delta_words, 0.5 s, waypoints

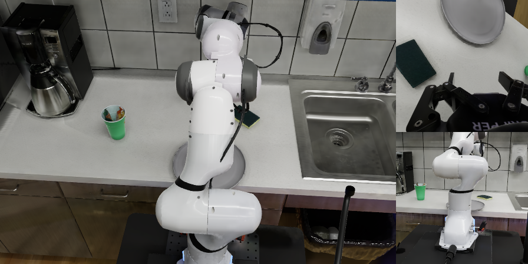R 57 994 1112, -24 88 -42, -90 -37 -24, 88. Camera 1121, 0 73 68, 100 0 0

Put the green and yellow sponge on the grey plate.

R right 118 down 15 away 5 tipaway 27 ccw 26 tipright 9 open 1
